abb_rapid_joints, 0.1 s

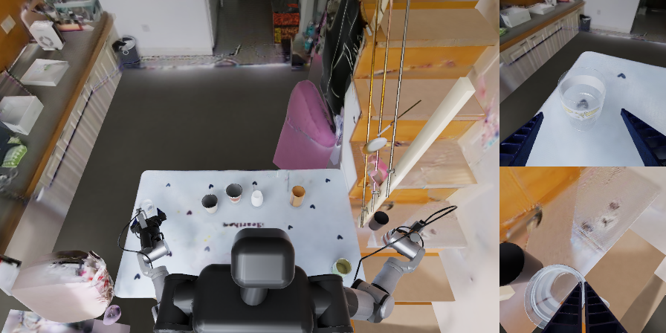R joints -11 -41 -38 -65 -27 56 -84, 326 -717 94, 44 -47 -77, -72 -69 1, 6. L joints -3 14 29 -88 19 23 94, 452 532 114, 84 39 -37, 42 -91 1, 103. Camera -125 -9 1427, 54 2 -84, 0 -100 -2
T_ROB_R: MoveAbsJ [-11.1,-40.7,-37.9,-65.4,-27.3,56.2,-83.7], vmax, fine, tool0;
T_ROB_R: g_MoveTo 5.7;
T_ROB_L: MoveAbsJ [-3.1,14.0,29.1,-88.0,19.4,22.9,94.0], vmax, fine, tool0;
T_ROB_L: g_MoveTo 102.7;

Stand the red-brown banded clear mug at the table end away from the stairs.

T_ROB_R: MoveAbsJ [-11.2,-40.9,-38.1,-65.6,-27.5,56.1,-83.7], vmax, fine, tool0;
T_ROB_R: g_MoveTo 0.0;
T_ROB_L: g_MoveTo 103.2;
